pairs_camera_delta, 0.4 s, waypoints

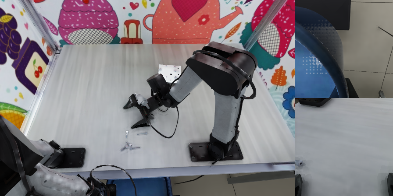R -74 80 653, -86 50 11, -39 -78 48, 97. L -150 378 583, 6 53 84, -100 9 1, 3. Camera 609, 3 -53 -85

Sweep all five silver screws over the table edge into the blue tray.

R: position x=-4 y=+6 z=+9 rotation rx=-1.1 ry=+0.4 rz=-0.6 grip=+1 | L: position x=-11 y=-13 z=+13 rotation rx=+0.6 ry=-0.1 rz=+1.8 grip=-3
